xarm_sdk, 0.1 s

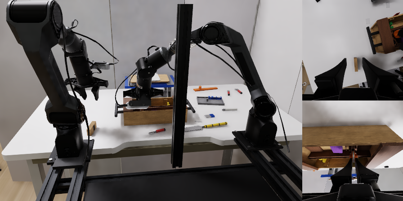R 267 63 72, 52 1 -86, -1 100 1, 7. L 227 271 132, 33 -8 -94, -26 -97 -1, 43. Camera -617 126 475, 91 -10 -40, -11 -99 0
right.set_servo_cartesian([267.4, 63.0, 72.1, 179.6, 31.1, -179.8])
right.set_gripper_position(62)
left.set_servo_cartesian([226.6, 271.3, 132.0, -179.6, -20.1, -14.9])
left.set_gripper_position(365)

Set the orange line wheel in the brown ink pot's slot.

right.set_servo_cartesian([267.4, 63.0, 63.7, 179.8, 31.1, -179.8])
right.set_gripper_position(0)
left.set_servo_cartesian([226.8, 271.3, 132.1, -179.6, -20.1, -14.8])
left.set_gripper_position(370)
